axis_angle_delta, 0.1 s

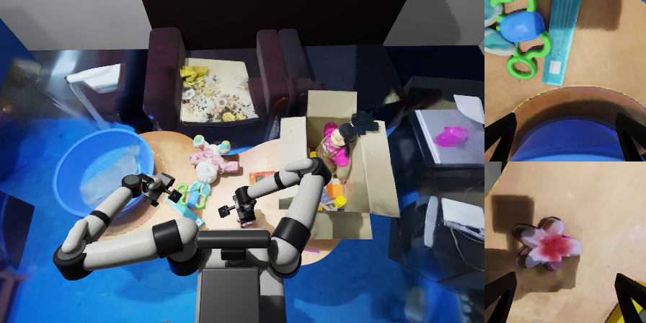R 226 -27 86, 0 0 -100, 95 30 0, 86. L 273 314 201, 1 0 -100, -87 49 -1, 89. Camera -129 -30 1271, 46 1 -89, -1 -100 -1

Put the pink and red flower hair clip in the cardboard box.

right position: -0.1 0.3 -0.6; rotation: 0.09 -0.05 0.99 0.9; gripper: 8.7
left rotation: 0.17 0.45 0.88 0.1
